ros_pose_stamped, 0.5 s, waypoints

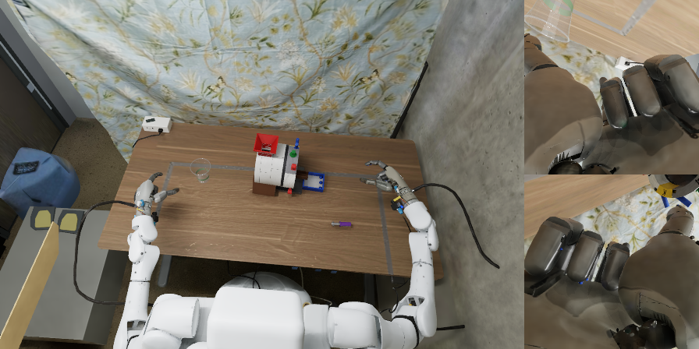R 620 -392 238, 30 81 -50, -94 35 -1, 68, tips -46 -134 236, -42 -217 236, -9 -152 134, 12 -153 130, 32 -157 124. L 556 428 167, 57 -42 -71, 62 78 4, 92, tips -66 119 226, -68 229 226, -23 155 127, -2 156 126, 18 164 119. Camera -106 5 1329, 54 2 -84, 6 -100 1
right_pose: {position: {x: 0.6203, y: -0.3917, z: 0.2382}, orientation: {x: -0.496, y: 0.711, z: 0.282, w: 0.411}}
right_gripper: {position: 0.0681}
right_thumb: {thumb_x: -0.0464, thumb_y: -0.1344, thumb_z: 0.2356}
right_index: {index_x: -0.0419, index_y: -0.2171, index_z: 0.2361}
right_middle: {middle_x: -0.0094, middle_y: -0.1517, middle_z: 0.1339}
right_ring: {ring_x: 0.0120, ring_y: -0.1533, ring_z: 0.1296}
right_little: {little_x: 0.0319, little_y: -0.1566, little_z: 0.1237}
left_pose: {position: {x: 0.5563, y: 0.4283, z: 0.1665}, orientation: {x: 0.312, y: 0.870, z: -0.111, w: 0.365}}
left_gripper: {position: 0.0918}
left_thumb: {thumb_x: -0.0663, thumb_y: 0.1187, thumb_z: 0.2264}
left_index: {index_x: -0.0683, index_y: 0.2287, index_z: 0.2265}
left_middle: {middle_x: -0.0230, middle_y: 0.1554, middle_z: 0.1275}
left_ring: {ring_x: -0.0020, ring_y: 0.1562, ring_z: 0.1259}
left_little: {little_x: 0.0184, little_y: 0.1642, little_z: 0.1195}

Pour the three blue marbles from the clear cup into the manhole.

finished: true
